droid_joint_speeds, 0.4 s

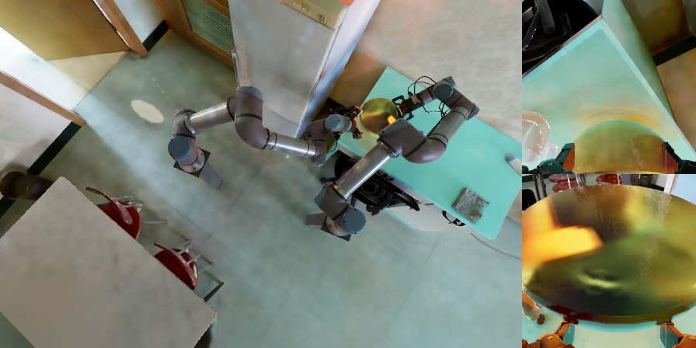R joints 67 -27 40 -60 -73 18, 693 -514 35, -48 51 -71, 73 68 0, 87. L joints 21 -36 67 -163 -75 -16, 519 -344 101, 48 -52 -71, 73 68 -1, 88. Camera -171 -55 1366, 18 8 -98, 39 -92 0

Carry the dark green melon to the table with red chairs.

[0.00, 0.00, 0.00, 0.00, 0.00, 0.00, 0.00, 0.02, 0.08, -0.05, -0.03, -0.01, 0.01, 0.00]
